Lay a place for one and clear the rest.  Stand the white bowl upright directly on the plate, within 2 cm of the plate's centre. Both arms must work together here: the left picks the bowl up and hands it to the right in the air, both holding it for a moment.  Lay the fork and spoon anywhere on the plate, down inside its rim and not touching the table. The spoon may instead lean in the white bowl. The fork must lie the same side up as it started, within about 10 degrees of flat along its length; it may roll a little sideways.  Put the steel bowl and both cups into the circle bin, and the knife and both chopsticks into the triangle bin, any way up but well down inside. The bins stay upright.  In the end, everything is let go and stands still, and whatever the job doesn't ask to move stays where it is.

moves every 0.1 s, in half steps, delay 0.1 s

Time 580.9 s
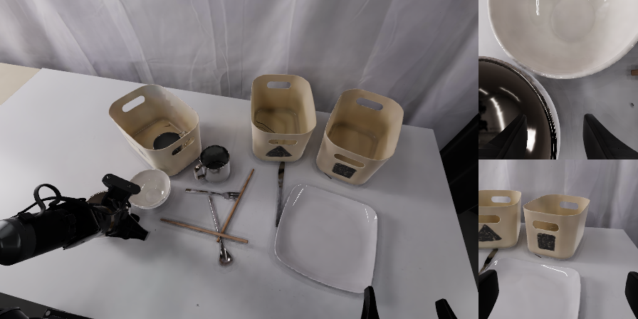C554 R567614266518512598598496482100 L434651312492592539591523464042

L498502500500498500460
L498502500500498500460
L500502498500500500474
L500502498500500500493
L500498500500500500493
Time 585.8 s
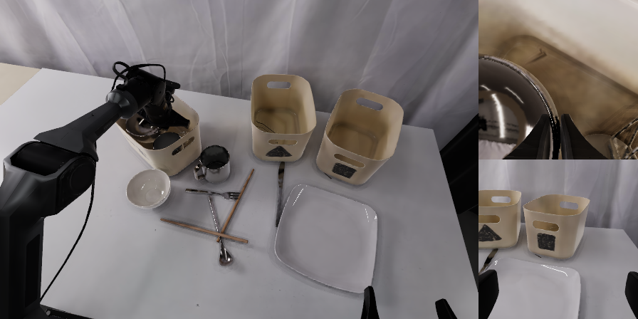C554 R567614266518512598598496482100 L448645383490594534595519476008

L500500500500500500515
L505478495500500500511
L507458488
L508424473499502496500
L509400459499502494500
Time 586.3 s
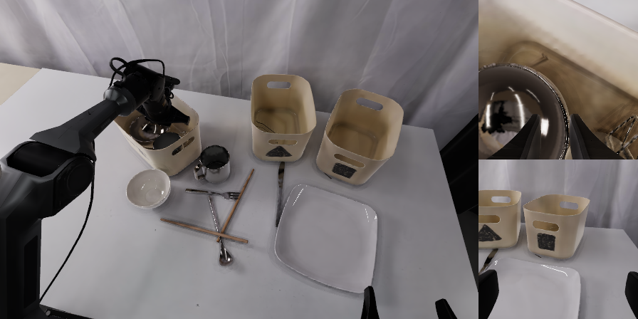C554 R567614266518512598598496482100 L449638383490593536595519476021

L532388443501506487500
L557388429504508483500
L589406415504512483500
L605426407502512483500
L621470403500510484500
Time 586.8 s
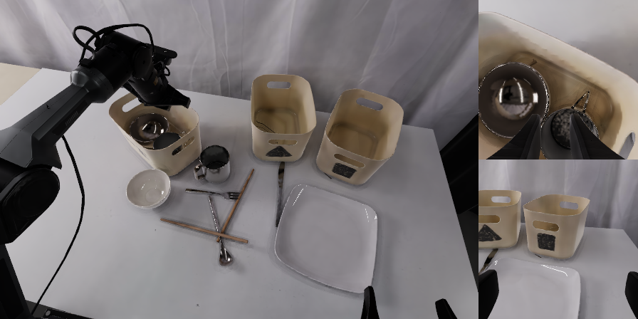C554 R567614266518512598598496482100 L461612371501589545594514470021

L626502400498508484500
L623552411496508484515
L616584425499510486515
L596608444499508488507
L581618458499508488500
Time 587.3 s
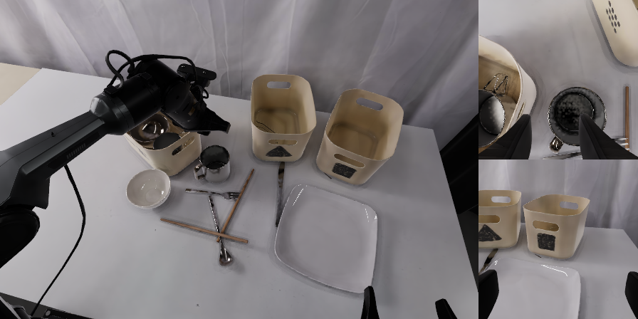C554 R567614266518512598598496482100 L486619353514588545592504462036

L561606471500504490500
L546598479500504492500
L526570488
L511544493
L501528498
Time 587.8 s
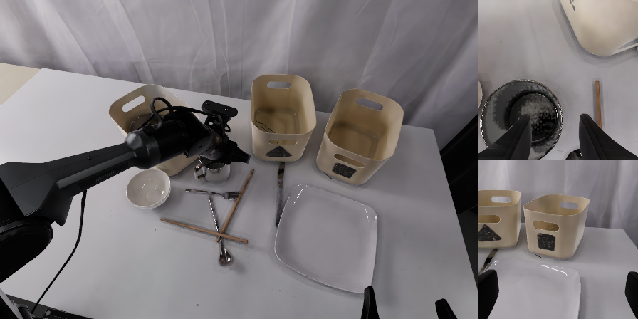C554 R567614266518512598598496482100 L495632349522586546591500458036

L498524499495498503500
L497524497495498503500
L497522497495498503500
L497514497
L497508497
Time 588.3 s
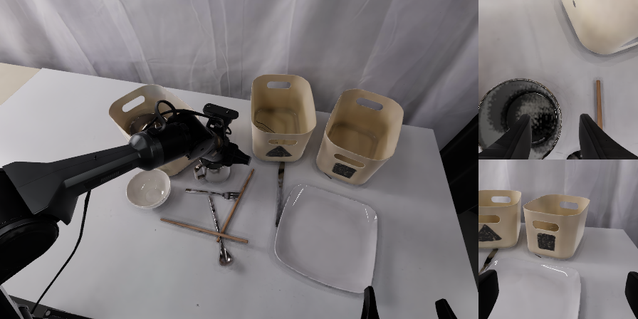C554 R567614266518512598598496482100 L495635349521587545591500459036

L498504499
hold
hold
hold
hold
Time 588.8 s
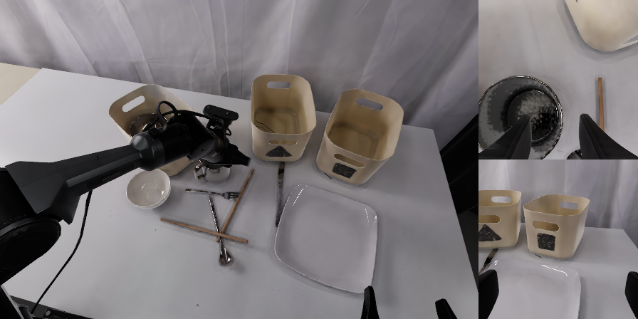C554 R567614266518512598598496482100 L495635349520587545591500459036

hold
L509520502
L515540505
L517552510
L516554515
L510546514
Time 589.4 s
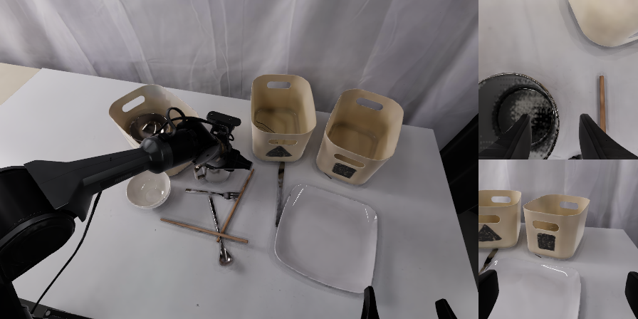C554 R567614266518512598598496482100 L496643349519588543591500460036

L508538515
L505522511
L504508507
L501500506
L499498506
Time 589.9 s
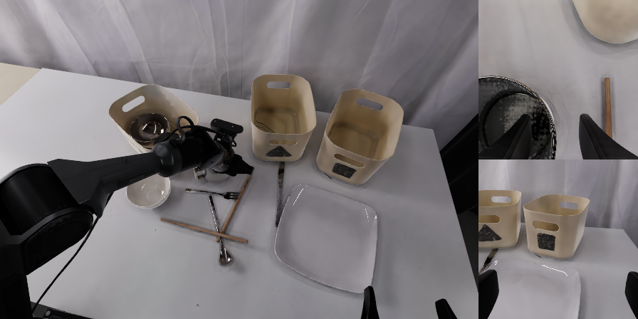C554 R567614266518512598598496482100 L497648350519588543591500459036

L499498504504500499464
L501498504504500499464
L501500504501500498480
L500500502501500498493
L500500500500502500493
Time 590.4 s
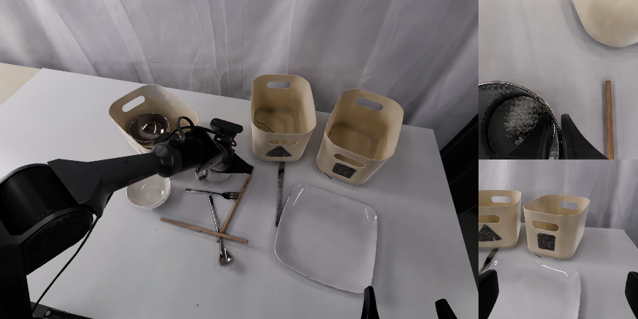C554 R567614266518512598598496482100 L498648351520587545591500459008

L500502500500500500493
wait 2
L500476498
L503452495
L512414483500504502493
L524376472502508501493
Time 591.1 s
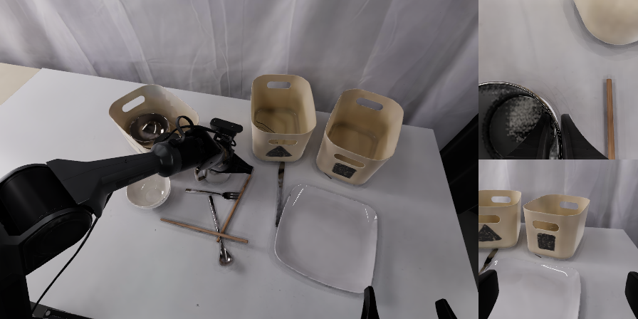C554 R567614266518512598598496482100 L497646350518588543591502460008

L527344465507514504493
L518330463508518508493
L492334473510522514493
L471340482508526517493
L438366508509528519493
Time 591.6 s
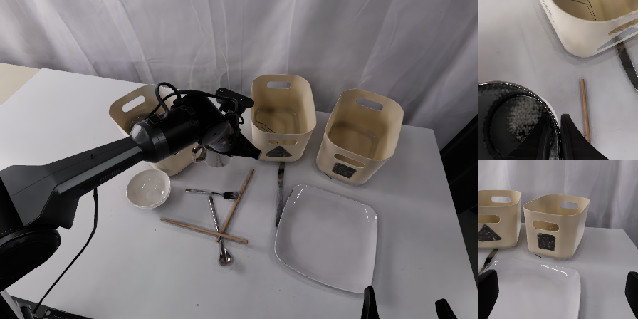C554 R567614266518512598598496482100 L499616345517587545585510448008

L412388529509530519493
L385420554509530519493
L372442567509530519493
L371470572504530518493
L375490573502530516493
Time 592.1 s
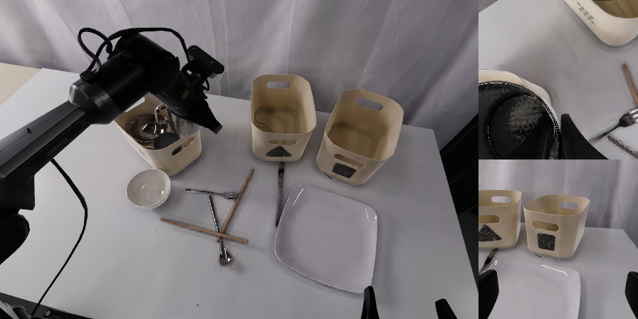C554 R567614266518512598598496482100 L476604357514588545570523433008

L386516572497528515493
L394544572493528514493
L409574569489524513493
L419590565486520510493
L439602556485514506493
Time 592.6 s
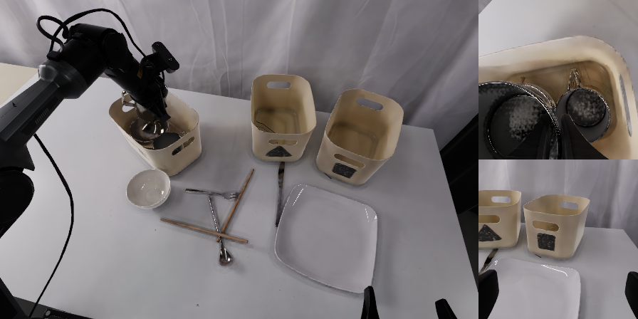C554 R567614266518512598598496482100 L452616372512593536555524420008

L452608548484508504493
L469594536486504503493
L480580529490500502493
L491556521
L496540517500500498493
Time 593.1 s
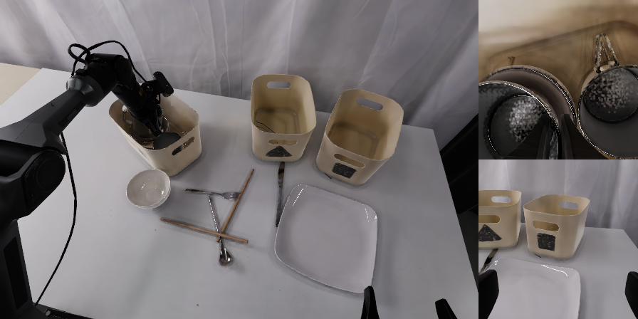C554 R567614266518512598598496482100 L444639377509597523553515416008

L501526514
L502522508
L503510505
L503500505
L503498503
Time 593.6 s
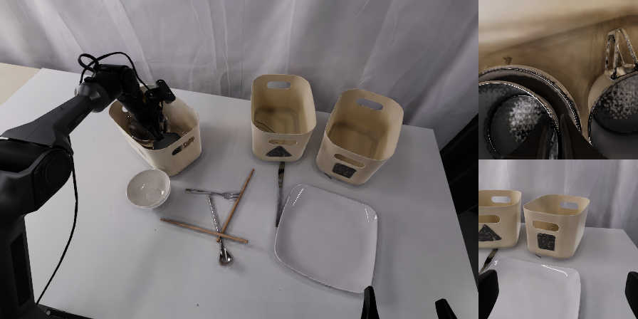C554 R567614266518512598598496482100 L444643379509597524552516416008

L504498501
L504498501
hold
hold
hold
hold
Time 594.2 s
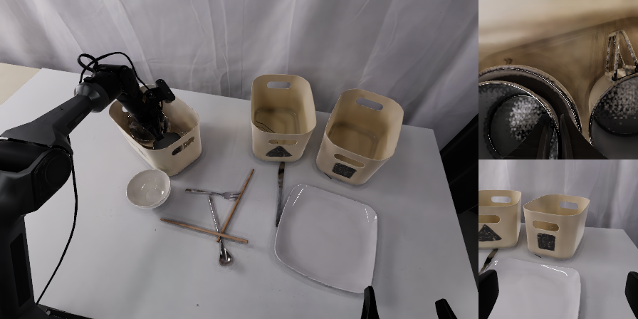C554 R567614266518512598598496482100 L444643379509597524553516416008

R480504511491488496460 L502500500500500500514
R460508522480476492460 L500500500500500500513
R431512537468460487460 L503482497500500500509
R413508547461450485460 L504462493
R394510556459444481472 L505440488502500500500
